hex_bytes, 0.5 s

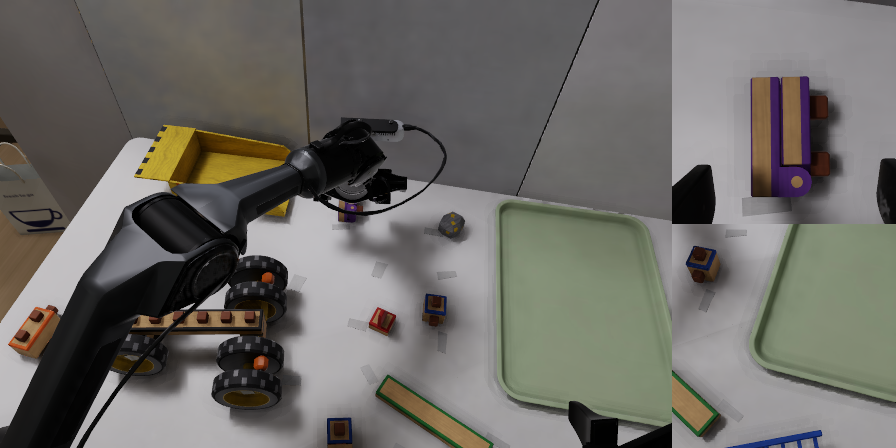R 276 477 157, -7 70 71, 100 1 9, 99. L 27 623 562, 2 87 48, 100 1 -5, 69. Camera 693, 0 78 62, 100 0 0

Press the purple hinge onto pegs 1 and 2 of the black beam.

8008008008008008000007BF7FD8238117E67F74DE
